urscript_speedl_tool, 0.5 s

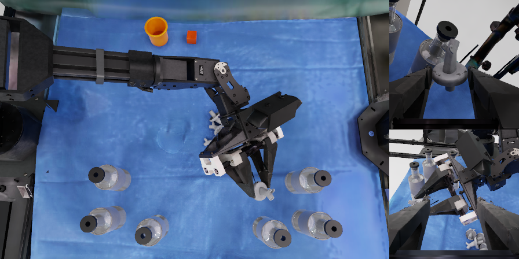R 238 344 100, -98 14 -12, -13 -1 99, 42. L 93 491 17, 36 35 -86, -78 -40 -49, 32. Camera 680, -3 97 24, 100 4 0

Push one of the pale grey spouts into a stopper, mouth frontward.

speedl(in_tool([0.000, 0.000, 0.000, 0.00, 0.00, 0.00]), a=5) # right
rq_move(97) # right
speedl(in_tool([0.074, 0.005, 0.076, 0.06, 0.43, 0.53]), a=5) # left
rq_move(255) # left
